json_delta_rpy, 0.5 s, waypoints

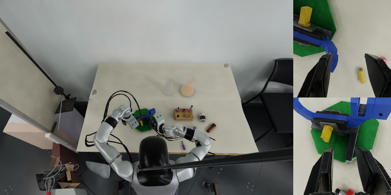R 303 -7 107, 56 52 -64, 54 -82 -20, 27. L 306 148 130, 0 5 -100, -65 76 4, 42. Camera -96 17 1053, 53 1 -85, -3 -100 -3

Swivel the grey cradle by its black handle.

{"right": {"position": {"x": -17.4, "y": -1.7, "z": -52.7}, "rotation": {"roll": -9.4, "pitch": -6.8, "yaw": -14.4}, "grip": 0.34}, "left": {"position": {"x": -5.0, "y": 111.5, "z": -40.6}, "rotation": {"roll": -2.7, "pitch": 2.0, "yaw": 22.8}, "grip": 0.52}}
